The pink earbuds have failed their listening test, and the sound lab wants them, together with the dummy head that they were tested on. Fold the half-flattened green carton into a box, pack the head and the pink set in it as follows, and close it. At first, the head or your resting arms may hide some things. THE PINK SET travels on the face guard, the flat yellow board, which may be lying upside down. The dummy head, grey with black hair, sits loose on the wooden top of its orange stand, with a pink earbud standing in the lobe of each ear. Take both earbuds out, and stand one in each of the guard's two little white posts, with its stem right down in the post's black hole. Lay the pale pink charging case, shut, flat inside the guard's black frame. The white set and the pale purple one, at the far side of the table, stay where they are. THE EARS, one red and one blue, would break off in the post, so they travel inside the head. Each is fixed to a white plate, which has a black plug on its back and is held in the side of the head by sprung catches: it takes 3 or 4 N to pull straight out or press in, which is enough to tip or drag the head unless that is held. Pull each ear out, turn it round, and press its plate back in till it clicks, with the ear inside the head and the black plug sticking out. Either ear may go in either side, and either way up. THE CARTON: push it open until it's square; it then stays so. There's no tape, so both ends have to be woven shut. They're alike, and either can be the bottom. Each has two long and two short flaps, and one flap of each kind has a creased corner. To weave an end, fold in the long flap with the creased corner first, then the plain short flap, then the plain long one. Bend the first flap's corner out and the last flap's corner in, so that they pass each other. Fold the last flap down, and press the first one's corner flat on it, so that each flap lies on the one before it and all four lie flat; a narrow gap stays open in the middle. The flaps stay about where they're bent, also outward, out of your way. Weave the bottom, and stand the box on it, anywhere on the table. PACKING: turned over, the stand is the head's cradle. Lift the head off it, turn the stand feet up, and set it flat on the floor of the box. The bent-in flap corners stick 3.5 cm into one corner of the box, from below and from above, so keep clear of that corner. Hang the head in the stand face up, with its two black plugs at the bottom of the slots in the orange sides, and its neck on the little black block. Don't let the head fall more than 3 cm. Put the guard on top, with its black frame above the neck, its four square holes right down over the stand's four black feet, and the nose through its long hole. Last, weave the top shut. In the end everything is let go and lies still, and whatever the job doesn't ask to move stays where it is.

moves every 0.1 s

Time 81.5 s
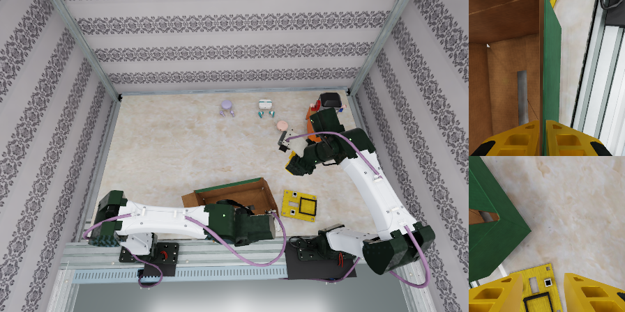C561 R537683342452585522543501590030 L509699301530590533516530406003

L473508506509507516498
L473508508510507517498
L473508509510507517498
L473508510510507517498
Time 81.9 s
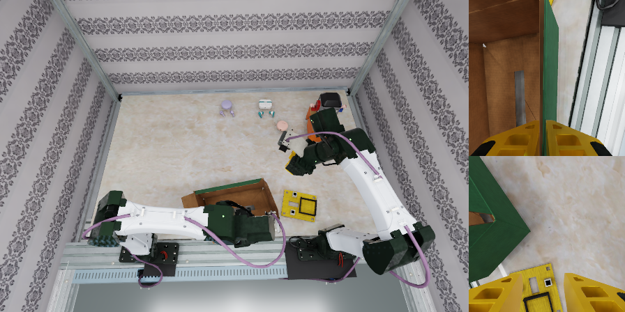C561 R537683342452585522543501590030 L509699300530590533516529406003

L473508510510507517498
L473508510510507517498
L474508510509506516498
L475507510509505515498
L476507509507504514498
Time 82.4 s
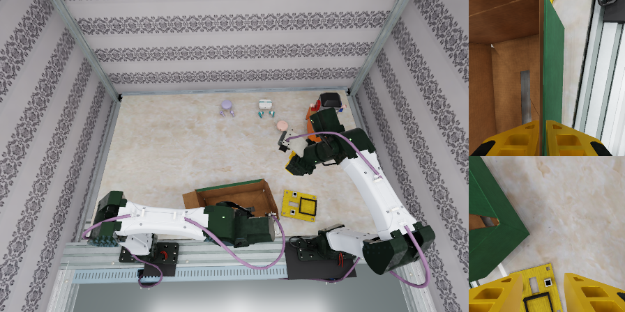C561 R537683342452585522543501590030 L508699301529589535512533406003

L476506508506503514498
L479505506505503512498
L487499506504502508498
L497495505504501503498
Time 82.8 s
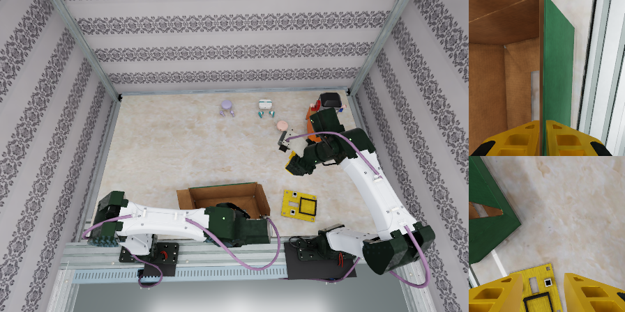C561 R537683342452585522543501590030 L502702301519591536506536407003

L501493505503501500498
L503493504
L504494502
L505494501
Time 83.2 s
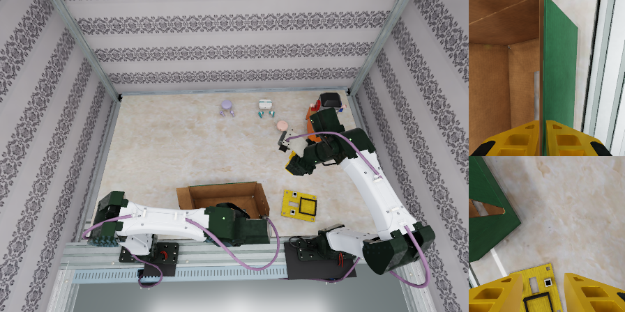C561 R537683342452585522543501590030 L502702302518591538504538407003

L505494500
L504495500
L503497500
L502499500
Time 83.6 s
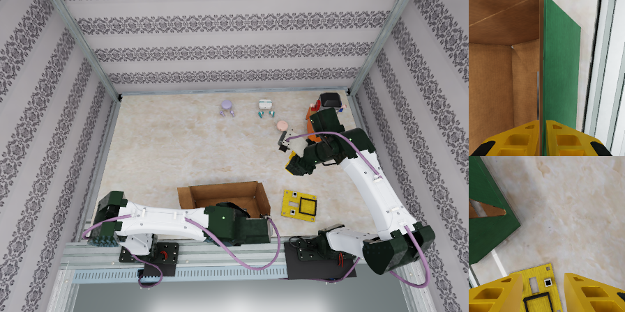C561 R537683342452585522543501590030 L502701302519590538505538408003

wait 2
R473496491507487496500
R445492481515473492500
R425497476523467492500
R423501485529470494500
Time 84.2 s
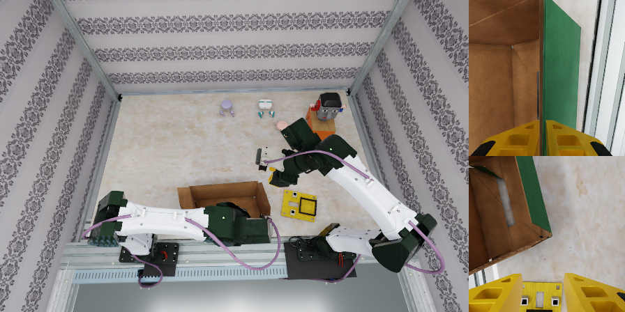C561 R520683330450586513509490599030 L502701302519590538505538408003

R426514495531479499500
R426528499530484501500
R450522509523494502500
R470504519517502505500
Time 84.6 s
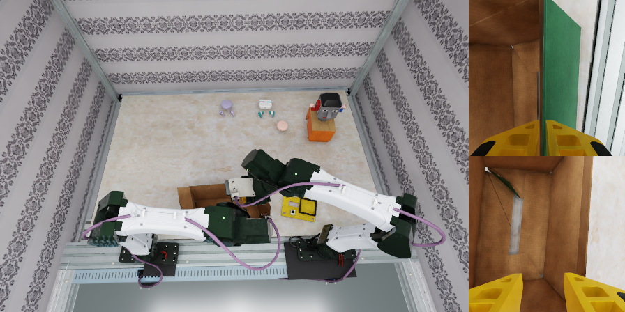C561 R501694322450585516482472594030 L502701302519590538505538408003

R486488525513506507500
R492488521510506506500
R495491517508505504500
R497492515507505504500
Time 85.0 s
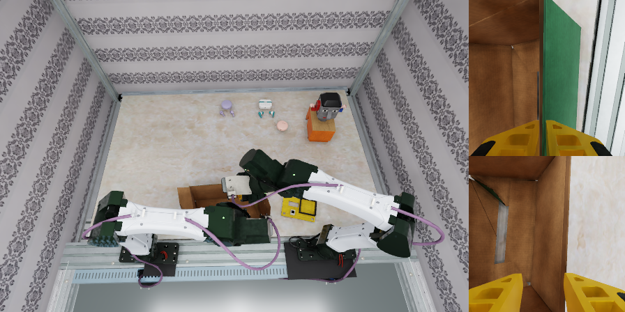C561 R498692326447582522485466593030 L502701302519590538505538408003

R498494512505504503500
R499496508503503502500
R501498504
hold
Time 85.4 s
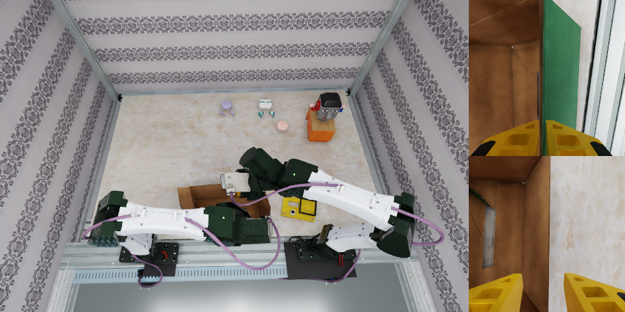C561 R498691328446580527488462592030 L502701302519590538505538408003

hold
hold
hold
hold
hold
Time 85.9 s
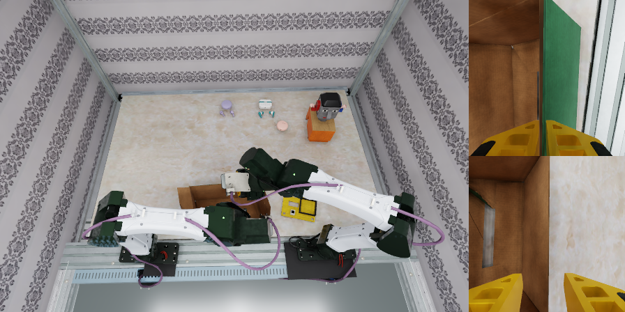C561 R498691328446580527489462592030 L502701302519590538505538408003

hold
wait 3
R494510503498501499500
R488520507496501499500
R482528511495501499500
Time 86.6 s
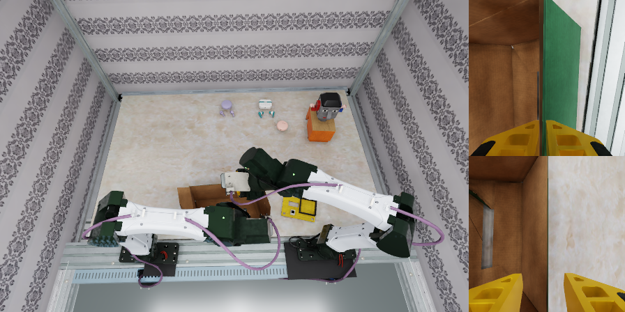C561 R497693329447580527490462592030 L502701302519590538505538408003

R477535513494501499500
R477530509495500500500
R478521505497498502500
R483511502498498503470
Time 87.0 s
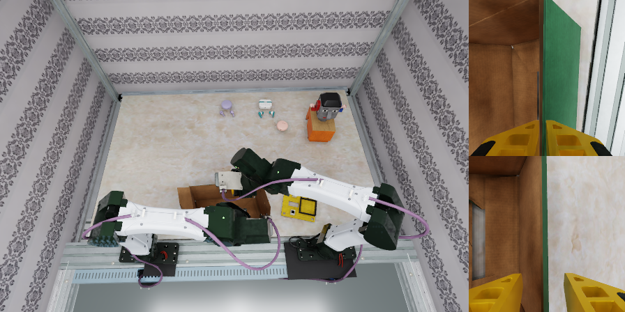C561 R493701333449582526491465593020 L502701302519590538505538408003

R487507500498498503470
R490506498497498502489
R491507497497498501500
R491507497497498501500
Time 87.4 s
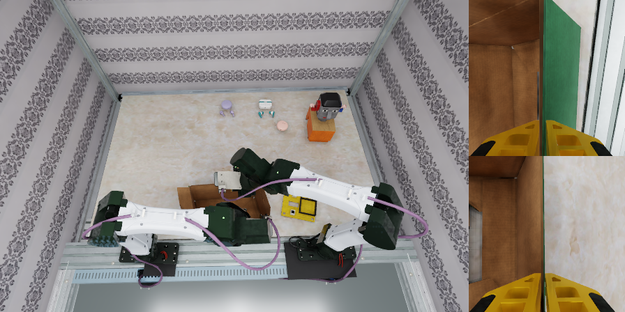C561 R493701333448581527492464593002 L502701302519591538504538407003

R491506497497498501500
R492506497497498501498
R493505497497498501498
R493505498497498501498
R493505497498498501498
R497505500487499500498 L503499500
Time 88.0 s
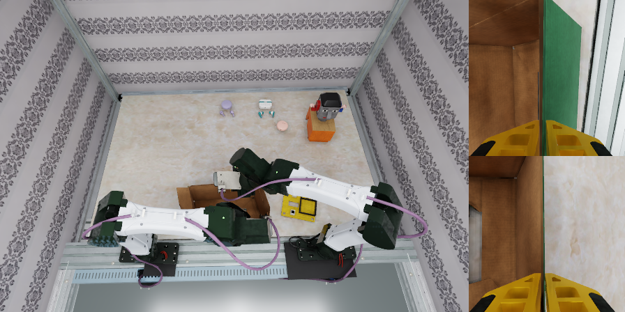C561 R492701333448581526492465593002 L502701302519591538504538408003

R501504503477500499498 L504498500500500498498
R505504504468501499498 L505499500
R509504504465502499498 L505500498499502498498
R513505503464503499498 L505501497498503498498
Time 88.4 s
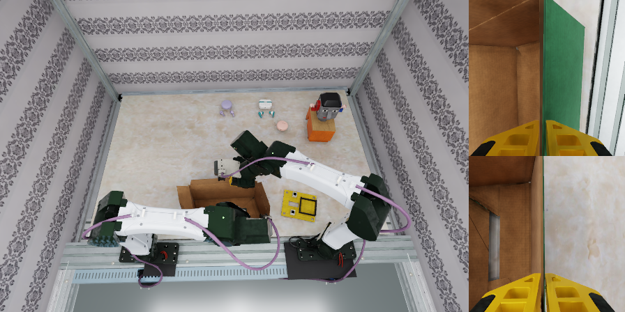C561 R492700336447585503493492599003 L502700303519590540502540408003

R517506503463503497498 L506501497498503497498
R520507502463503496498 L507501497497503497498
R522508501463503495498 L508501497497503496498
R525509500463502495498 L509501497496502495498
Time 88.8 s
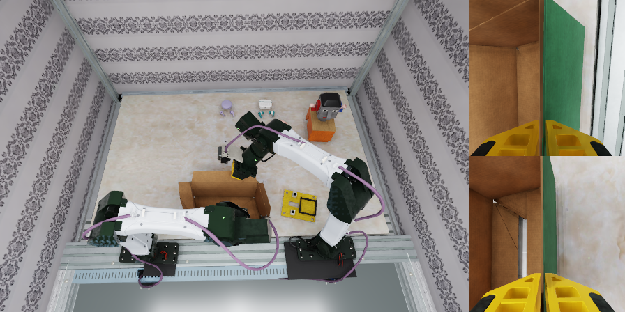C561 R494699339445580476497527596003 L502700303518590540496541409003

R527510500463501494498 L509500497496502494498
R529511498463501494498 L510500498495501494498
R530511498463500494498 L510501498495501493498
R527509495474499494498 L509501497495499493498
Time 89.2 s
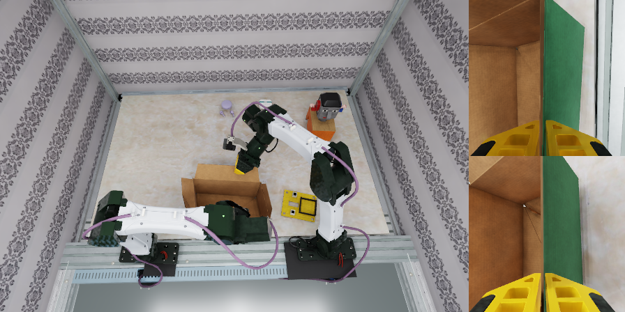C561 R496699341441565452499559581003 L502700303519590539491541409003

R523508492484497493498 L508501497495498493498
R520506490492496493498 L507501497495496493498
R516506491496495493498 L504501498496496494498
R514505492497495494498 L501501499496496495498
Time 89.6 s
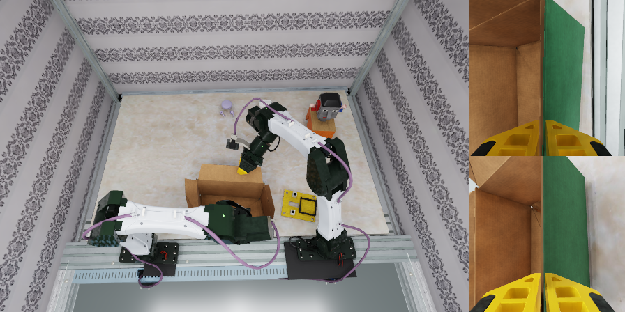C561 R499700341442563448502565576003 L504700303522590537492540409003

R513504493497495495498 L499501500497496497498
R512503494498496496498 L499501500498496497498
R510502494498496497498 L499501501499497498498
R508502494499497497498 L498500502
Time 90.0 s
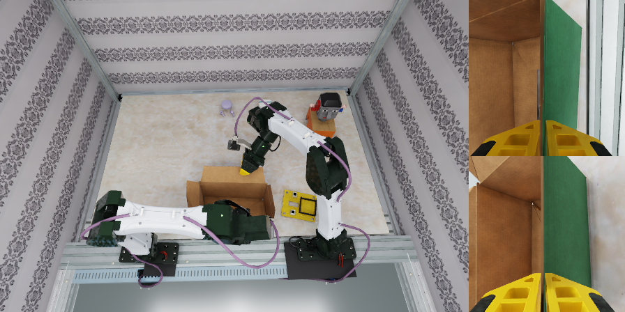C561 R501701341445564446502566575002 L505701302524591535495537407003

R505501495499497498498 L498500502
R503501496 L499499503
R502500496 L499499503
R501500497 L499499504
